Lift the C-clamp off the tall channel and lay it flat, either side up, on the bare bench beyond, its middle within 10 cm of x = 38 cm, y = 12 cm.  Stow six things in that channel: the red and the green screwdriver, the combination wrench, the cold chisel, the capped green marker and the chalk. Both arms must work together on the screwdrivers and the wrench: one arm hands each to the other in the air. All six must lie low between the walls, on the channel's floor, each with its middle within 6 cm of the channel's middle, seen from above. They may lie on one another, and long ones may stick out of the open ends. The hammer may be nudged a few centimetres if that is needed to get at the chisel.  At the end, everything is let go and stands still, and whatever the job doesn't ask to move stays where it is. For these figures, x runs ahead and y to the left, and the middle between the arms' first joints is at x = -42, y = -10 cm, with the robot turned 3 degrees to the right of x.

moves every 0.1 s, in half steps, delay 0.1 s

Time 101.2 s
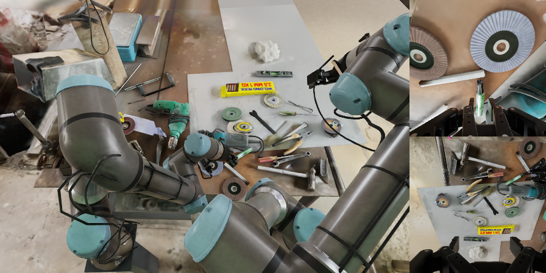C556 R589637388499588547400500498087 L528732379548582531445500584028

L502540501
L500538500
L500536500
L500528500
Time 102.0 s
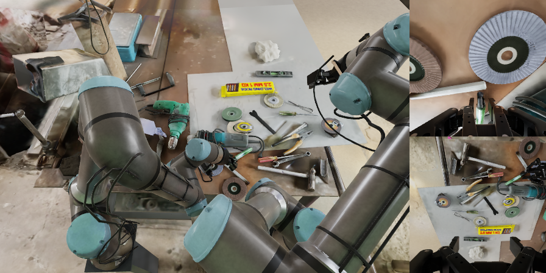C556 R589637388499588547400500498087 L529739379548582531445500584028

hold
L500502500500500500483
L500502500500500500487
L500496500500500500487
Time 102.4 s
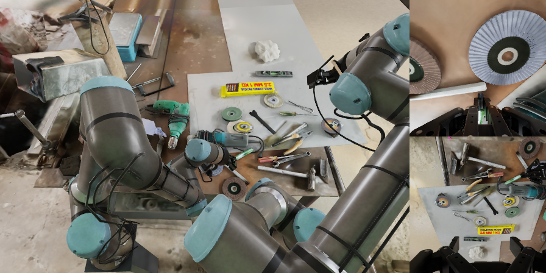C556 R589637388499588547400500498087 L529740379548582532445500584014

L499490498500500500487
L499440498
L499392498
L500346500
L502316499
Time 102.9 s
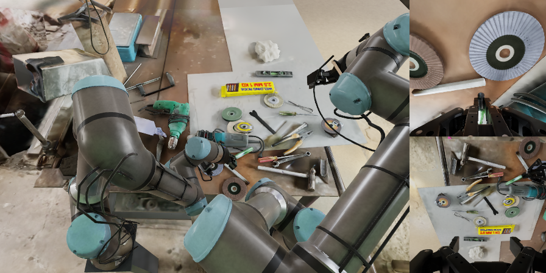C556 R589637388499588547400500498087 L528735379548582531445500584014

L502350499
L500392500
L500436500
L500464500
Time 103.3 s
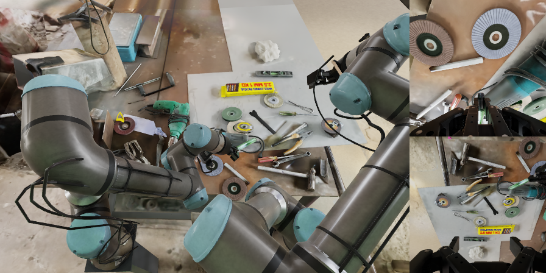C556 R589637388499588547400500498087 L529717379548582531445500584014

L502480499
L502488499
L502492499
L502496499
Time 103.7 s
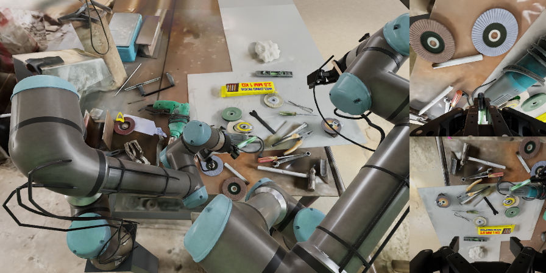C556 R589637388499588547400500498087 L528714379548582531445500584014

hold
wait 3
L492502509500498500490
L463500530501492502490
L420496563501484502490
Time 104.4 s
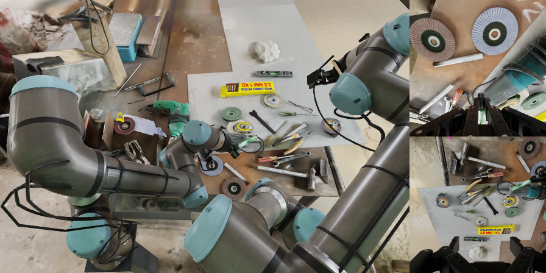C556 R589637388499588547400500498087 L529713379548582532445500584014

L364492598501472502490
L304488628500460500490
L247484646498450501490
L288488616498458501490
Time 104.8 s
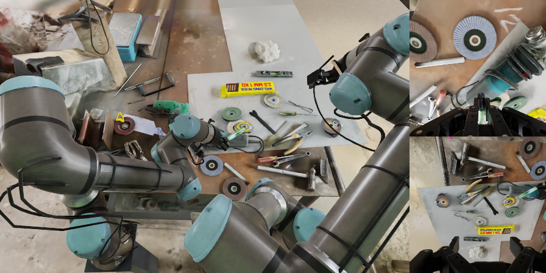C556 R589637388499588547400500498087 L515713390544582537437500577014

L247488613498452501490
L310492576500464500490
L260490576500456500490
L207490568500446500490
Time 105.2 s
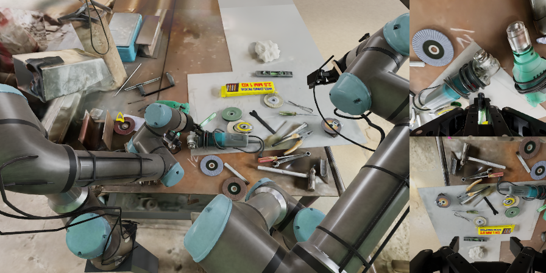C556 R589637388499588547400500498087 L488711404537582544423500564014

L255492552500456500490
L209494538498446501490
L285496519498460501490
L242496502498452501490
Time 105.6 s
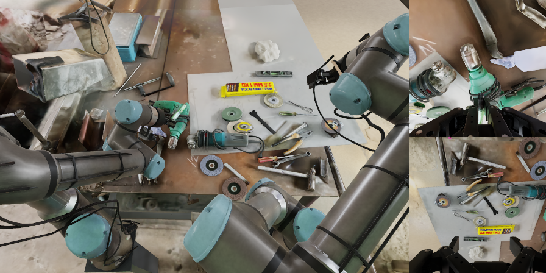C556 R589637388499588547400500498087 L460710411529582550413500550014

L208498478500444500490
L260500476500454500490
L239502453500448500490
L236504431500446500490
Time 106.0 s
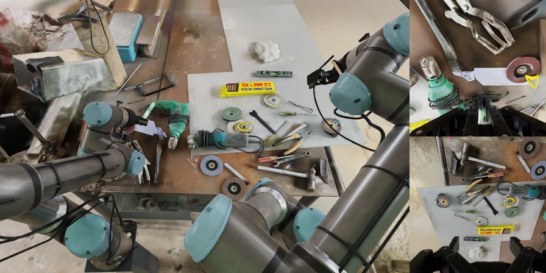C556 R589637388499588547400500498087 L426709411517582555404500529014

L292504437498456501490
L289504419498454501490
L303506409498456501490
L313508402498456501490
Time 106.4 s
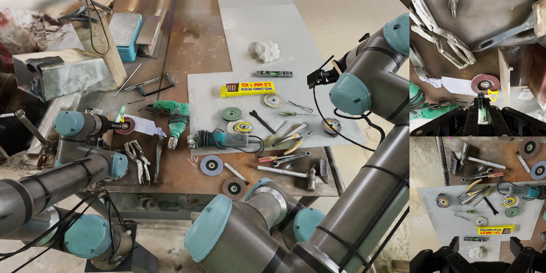C556 R589637388499588547400500498087 L398709404505582557400500509014

L338508407500460500490
L378508423500470500490
L420506446500480500490
L453504466500488500490
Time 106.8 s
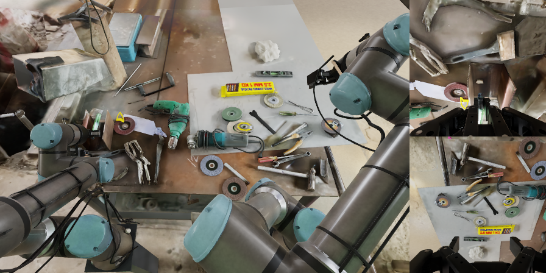C556 R589637388499588547400500498087 L378710394496582557400500493014

L476502482500494500490
L486502489
L494502493
L496502495
